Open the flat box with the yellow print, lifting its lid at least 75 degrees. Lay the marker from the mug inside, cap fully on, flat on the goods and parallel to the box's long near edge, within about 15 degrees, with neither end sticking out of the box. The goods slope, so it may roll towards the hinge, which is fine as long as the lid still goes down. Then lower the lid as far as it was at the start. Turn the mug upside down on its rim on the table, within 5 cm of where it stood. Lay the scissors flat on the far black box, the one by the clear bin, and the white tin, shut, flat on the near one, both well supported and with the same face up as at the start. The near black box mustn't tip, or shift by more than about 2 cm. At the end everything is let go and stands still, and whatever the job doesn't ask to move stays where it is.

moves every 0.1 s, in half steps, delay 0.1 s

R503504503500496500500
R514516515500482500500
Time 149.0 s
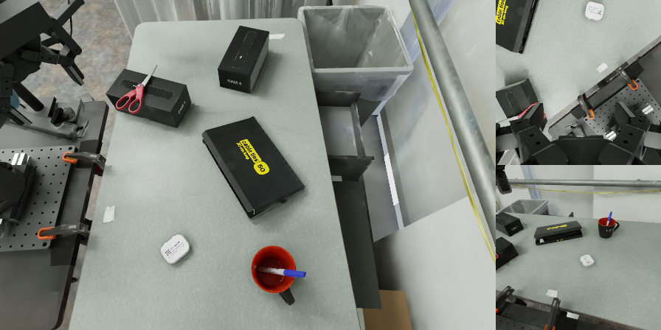C563 R425583317498600502441501419085

R528536536500460500500
R543562562500436500500
R553590590500410500500
R556616621501388498500
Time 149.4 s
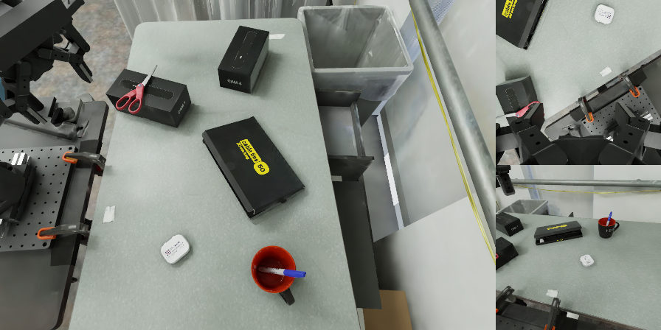C563 R429586320499600502453501412085

R551638650501368498500
R539656676499354497500
R518668696499344497500
R505634657498378499500
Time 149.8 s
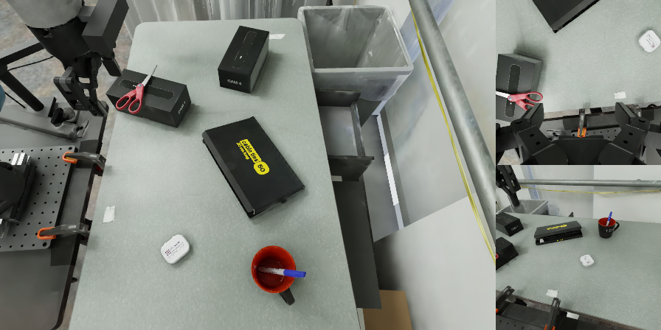C563 R436600337499600502502502400085

R484638663498378499500
R465638665498378499500
R446646670498372499500
R431644667498372499500
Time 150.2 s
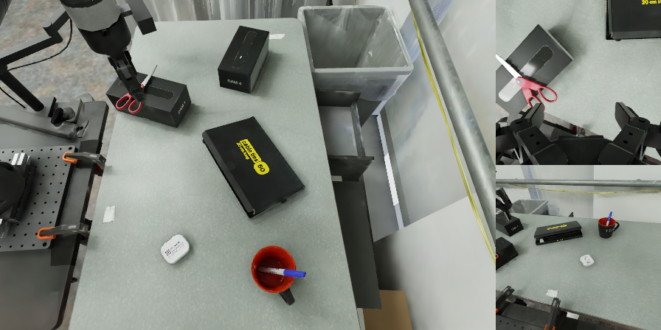C563 R436617357500600501553501415085

R421634651497380501500
R423614625497400501500
R436586591499424502500
R453558556499450502500
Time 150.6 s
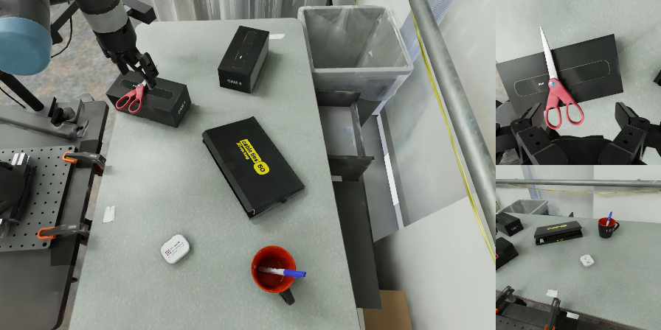C563 R428632376500600500587500451085

R469536532499472502500
R481522515499486502500
R487514507499494502500
R491510501
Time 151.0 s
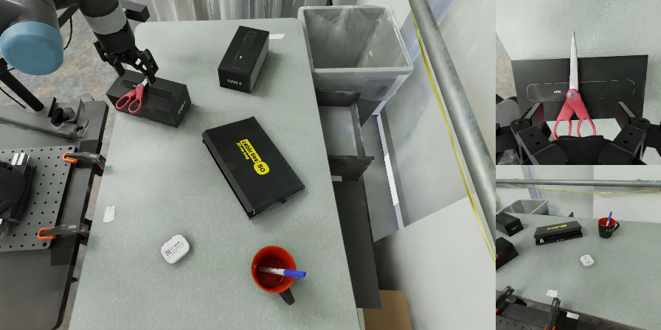C563 R425637381500600500594500465085

R492508499
R492506499
R494504498
R496502499
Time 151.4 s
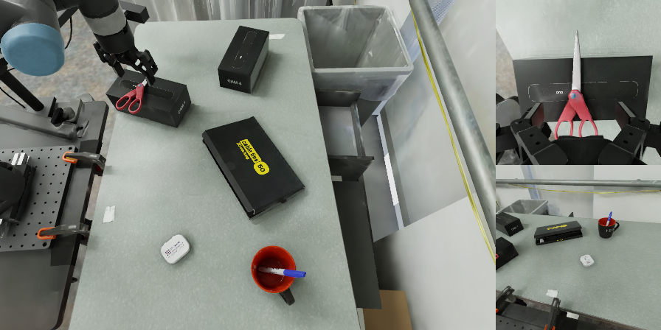C563 R424638381500600500594500466085

hold
hold
hold
hold
R501508503500502500463
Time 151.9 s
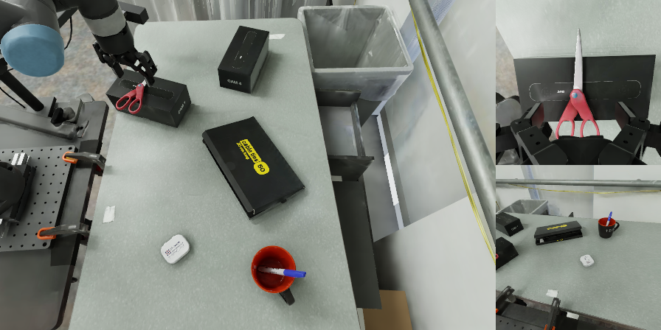C563 R423638381499600500594500466085

R501518504500502500463
R500524506500504500463
R499528508
R499530508500506500477
